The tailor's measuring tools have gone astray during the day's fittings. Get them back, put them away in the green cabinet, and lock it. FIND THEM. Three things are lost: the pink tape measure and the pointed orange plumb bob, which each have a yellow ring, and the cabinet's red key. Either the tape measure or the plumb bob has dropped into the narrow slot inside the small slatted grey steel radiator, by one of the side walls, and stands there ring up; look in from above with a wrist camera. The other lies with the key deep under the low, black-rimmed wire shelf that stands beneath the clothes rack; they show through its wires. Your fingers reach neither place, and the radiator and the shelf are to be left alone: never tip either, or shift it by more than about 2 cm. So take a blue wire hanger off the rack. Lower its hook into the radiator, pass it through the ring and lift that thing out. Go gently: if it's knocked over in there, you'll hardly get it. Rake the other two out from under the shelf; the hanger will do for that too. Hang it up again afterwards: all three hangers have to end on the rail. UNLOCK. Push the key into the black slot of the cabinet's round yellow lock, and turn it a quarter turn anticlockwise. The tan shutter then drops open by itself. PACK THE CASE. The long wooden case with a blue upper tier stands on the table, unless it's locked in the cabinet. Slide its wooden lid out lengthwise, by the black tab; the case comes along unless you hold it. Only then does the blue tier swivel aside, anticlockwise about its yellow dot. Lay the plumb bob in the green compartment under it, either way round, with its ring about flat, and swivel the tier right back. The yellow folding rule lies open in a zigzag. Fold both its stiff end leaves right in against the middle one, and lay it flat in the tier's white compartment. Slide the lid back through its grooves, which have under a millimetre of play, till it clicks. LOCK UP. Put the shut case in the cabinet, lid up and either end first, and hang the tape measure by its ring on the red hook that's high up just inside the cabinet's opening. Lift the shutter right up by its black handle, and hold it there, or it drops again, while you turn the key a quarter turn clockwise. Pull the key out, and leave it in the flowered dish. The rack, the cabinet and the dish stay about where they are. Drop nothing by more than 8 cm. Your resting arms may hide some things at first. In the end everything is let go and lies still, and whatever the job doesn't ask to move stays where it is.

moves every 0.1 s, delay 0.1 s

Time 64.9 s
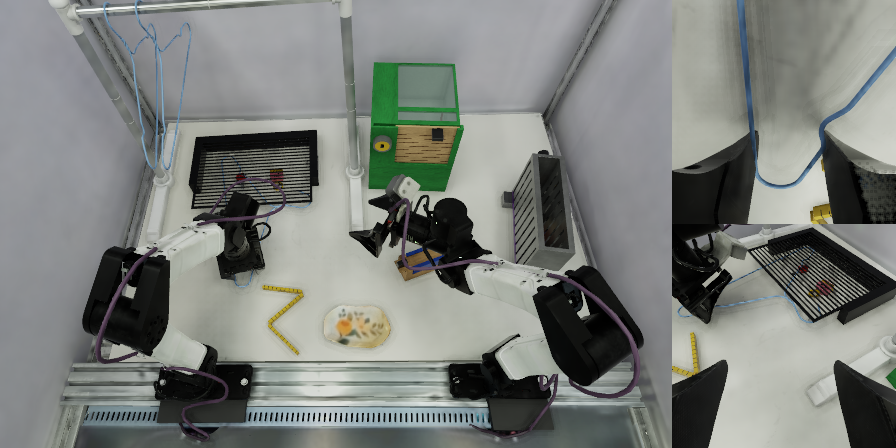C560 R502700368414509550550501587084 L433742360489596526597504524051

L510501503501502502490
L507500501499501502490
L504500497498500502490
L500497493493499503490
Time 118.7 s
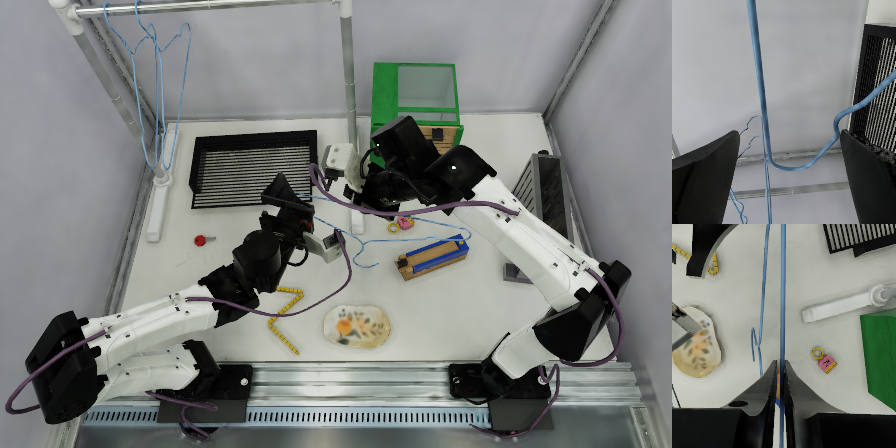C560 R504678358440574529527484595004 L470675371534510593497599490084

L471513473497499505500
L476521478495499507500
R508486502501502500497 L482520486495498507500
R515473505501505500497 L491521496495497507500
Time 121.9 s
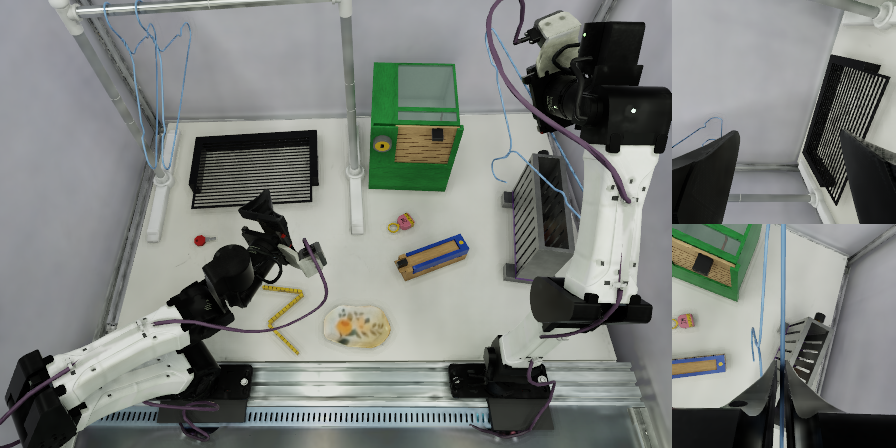C560 R579643383498562579595476521004 L467678364547511588524594475084

R549506517504520499497 L516473503498510479500
R549506516504520499497 L516472503498510479500
R548503515505519498497 L516472502498510480500
R550502515505520498497 L516471502498511480500
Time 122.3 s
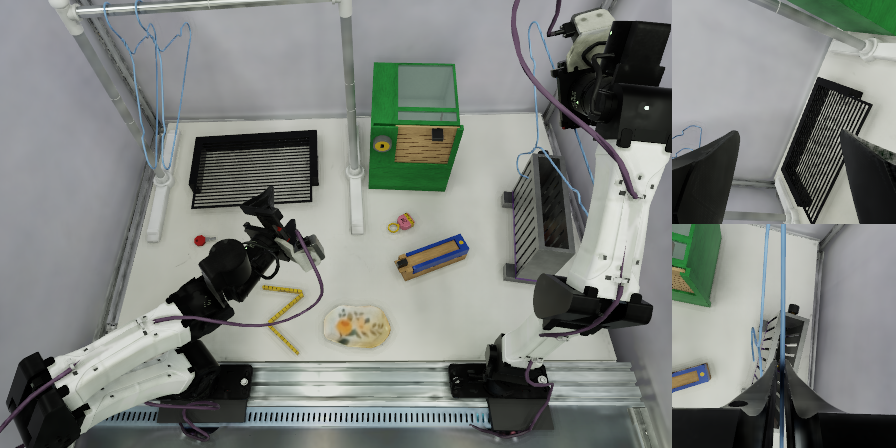C560 R591644384510561579597476506004 L469676365553508584535588469084

R551505516504520498497 L515470501498511479500
R550506515504519499497 L515471501498511480500
R537505513503515499497 L516469500497513479500
R522504510502509498497 L518467499496515477500
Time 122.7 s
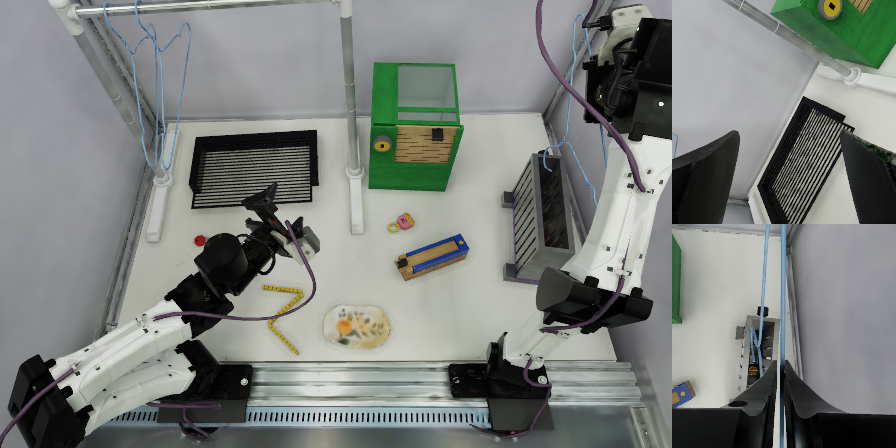C560 R606644386525557578596476487004 L472674365561504579547579460084

R511503509502506498497 L518465497495516476500
R507503508501504498497 L519464495495518475500
R508506510503504498497 L519464493494519476500
R508509511504503497497 L518464492494520477500
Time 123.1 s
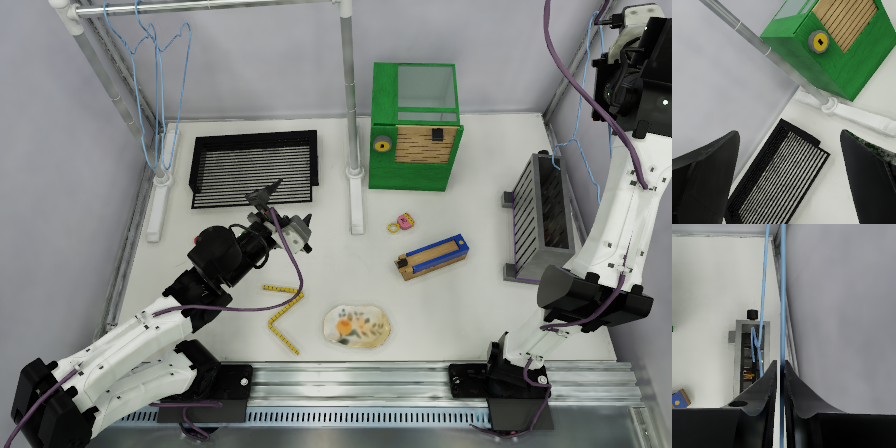C560 R609644387528556578595476483004 L475670365569498572556565448084

R506515509504503498497 L517463490493521478500
R504509504505502497497 L516463488493521478500
R502503500508502496497 L514464485492522480500
R502502499508502496497 L514466483491523481500
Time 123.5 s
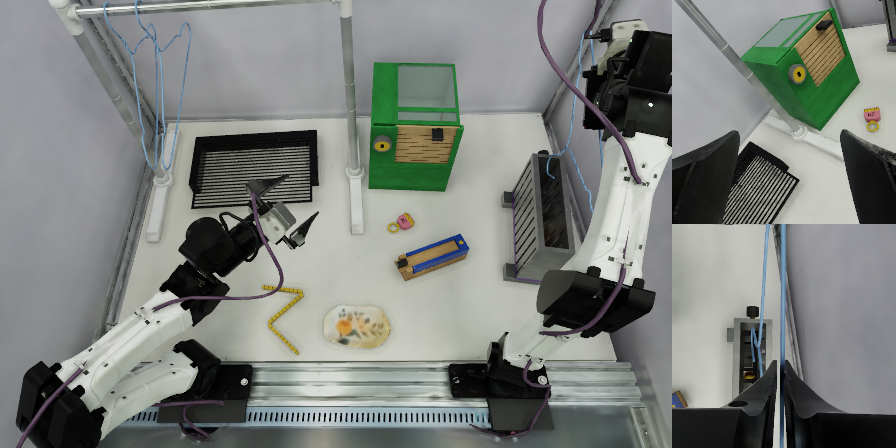C560 R610654390528560575596476483004 L478665364578491562559547434084

R502508499507502496497 L511467482491523483500
R503511501506502497497 L510468481490524484500
R503515502506502497497 L508471479489524486500
R503515502506502497497 L506472477489525488500
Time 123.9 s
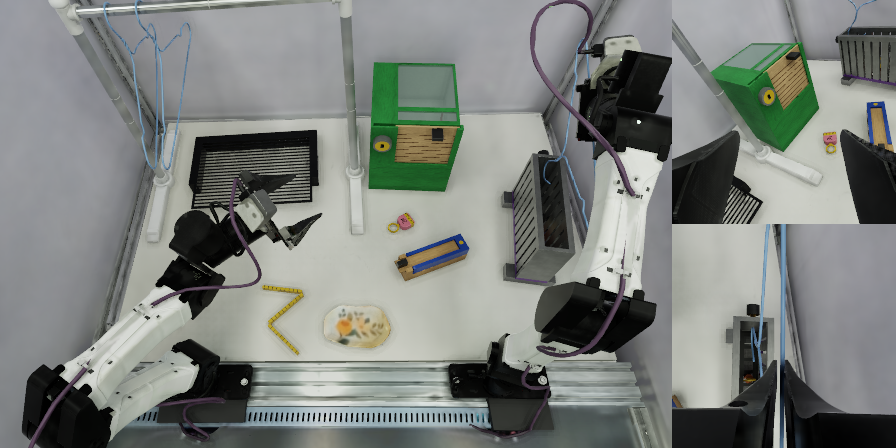C560 R610660389529558576595476482004 L480661361586485550552528419084

R503514501506502497497 L504475475488525490500
R503511500506502497497 L502477474488525492500
R503509501506502497497 L500480473487525495500
R503509500505502497497 L498482472486525496500
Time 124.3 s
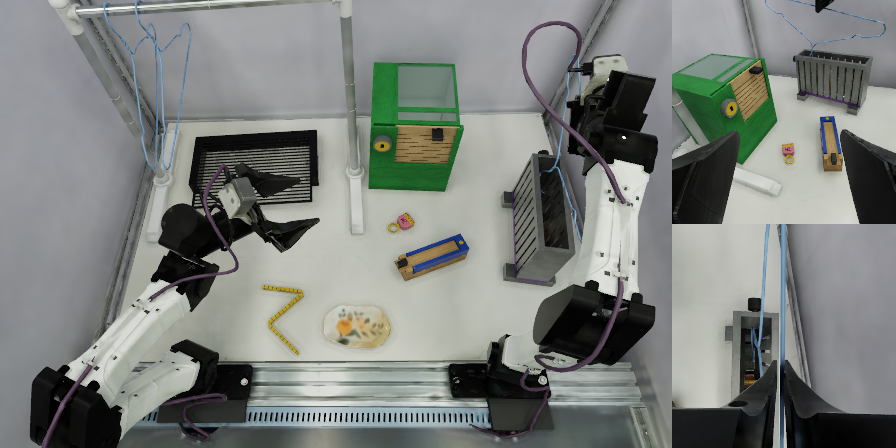C560 R609669389529558576595476482004 L480657356592482534537510407084

R503509500505502497497 L498485478491519498500
R503509500505502497497 L499488484495513499500
R503507499504502497497 L500489490499508500500
R503505499504502498497 L499490495501505500500
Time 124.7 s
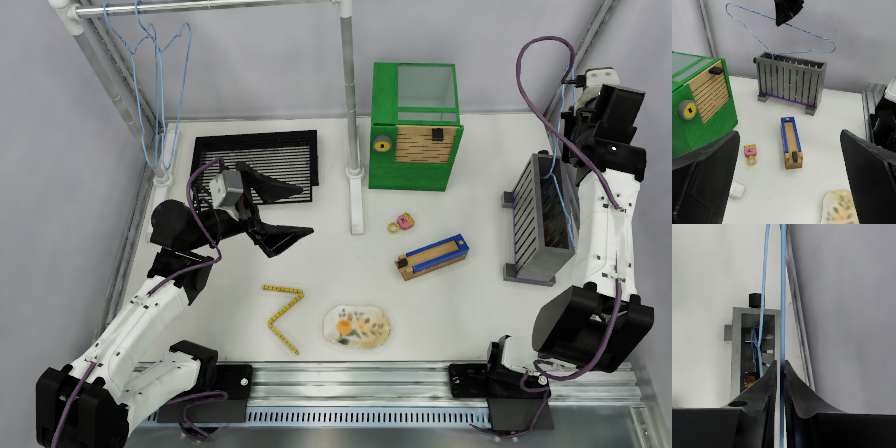C560 R609674389529558576595476482004 L480656351596482522522498402084

R502502499504502498497 L499489499502503500500
R502500498504502498497 L498490501503501500500
R502500497504502498497 L498491502503500500500
R502500497504502498497 L499495501
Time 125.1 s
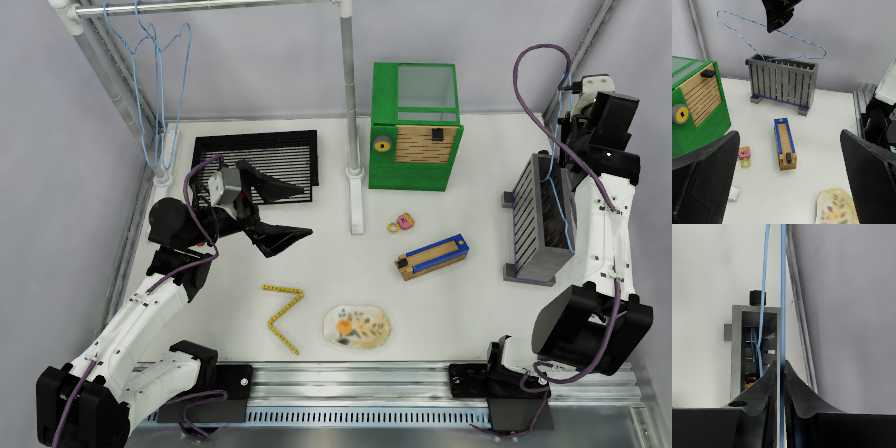C560 R609678389529558576595476482004 L480654350597482518518498402084

R502502497503502498497
R502503497503502498497
R502501498503502498497
R502498498503502498497
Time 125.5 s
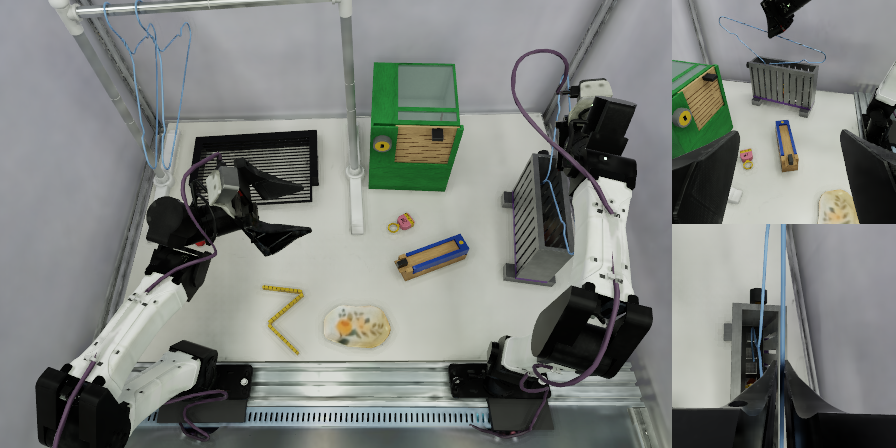C560 R609680389529558576595476482004 L480653350597481517517499402084

R502495498503502498497
R502494498503502498497
R502494497503502498497
R502494497503502498497
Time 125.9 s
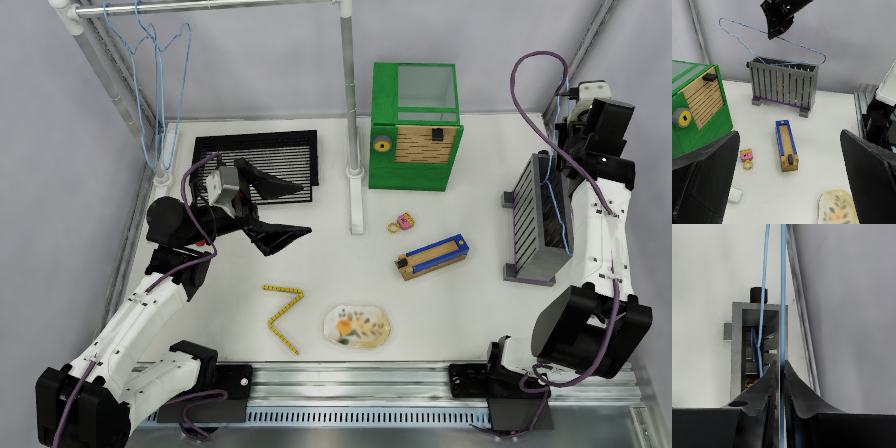C560 R609681389529558576595476482004 L480653350597481517517499402084

R502495498503501498497
R501496499
hold
hold
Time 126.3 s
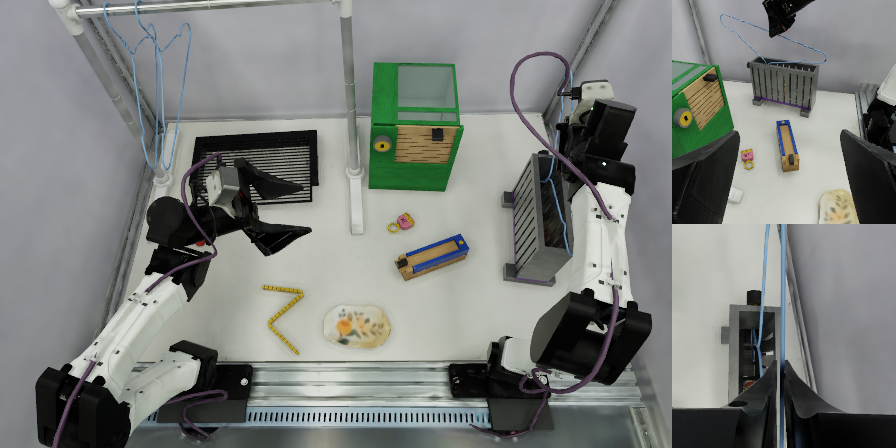C560 R610679388531555577595475480004 L480653350597481517518500402084

R500503500
R500503500
R500502500
hold
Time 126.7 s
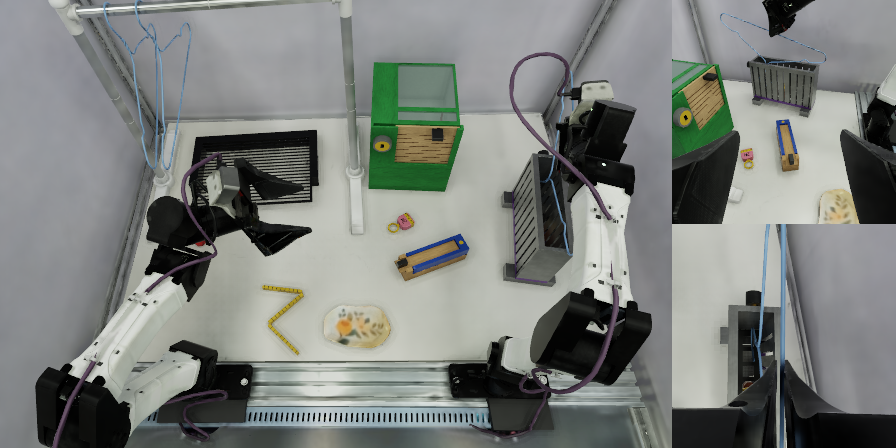C560 R610679388531555577595475480004 L480653350597482517518500402084

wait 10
R499502498498500500497
R498504495
R497505493496500501497
R496507490495500501497
R496507490496500501497
R496506489496500501497
